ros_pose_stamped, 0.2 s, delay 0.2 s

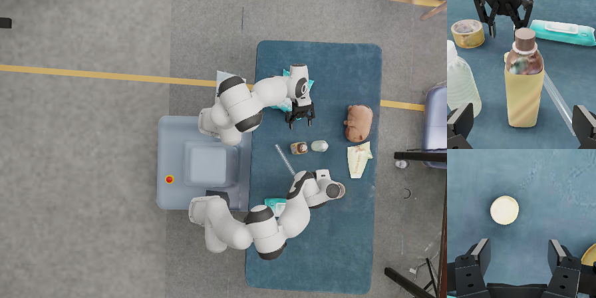R 515 -28 70, 3 0 -100, 98 19 3, 52. L 375 263 189, 25 -81 -53, -96 -29 0, 85. Camera -56 107 2014, 3 0 -100, 99 11 3
right_pose: {position: {x: 0.5154, y: -0.0280, z: 0.0703}, orientation: {x: 0.637, y: 0.771, z: 0.010, w: 0.009}}
right_gripper: {position: 0.0515}
left_pose: {position: {x: 0.3754, y: 0.2631, z: 0.1894}, orientation: {x: 0.704, y: -0.519, z: 0.389, w: 0.289}}
left_gripper: {position: 0.0850}

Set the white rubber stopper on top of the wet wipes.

right_pose: {position: {x: 0.5133, y: -0.1032, z: 0.0857}, orientation: {x: 0.708, y: 0.706, z: -0.001, w: 0.001}}
right_gripper: {position: 0.0507}
left_pose: {position: {x: 0.3754, y: 0.2631, z: 0.1893}, orientation: {x: 0.704, y: -0.519, z: 0.389, w: 0.289}}
left_gripper: {position: 0.0845}
